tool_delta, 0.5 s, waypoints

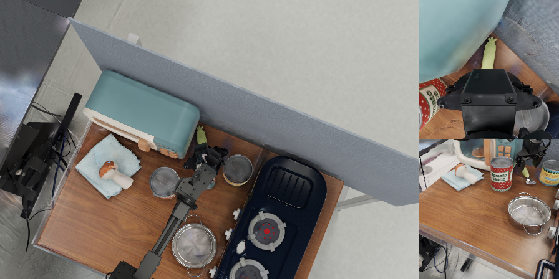R -8 1401 184, -1 94 33, 94 -10 33, 39. Camera 1444, 0 99 16, 100 0 0

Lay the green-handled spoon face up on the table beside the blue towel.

R491497528501499500499
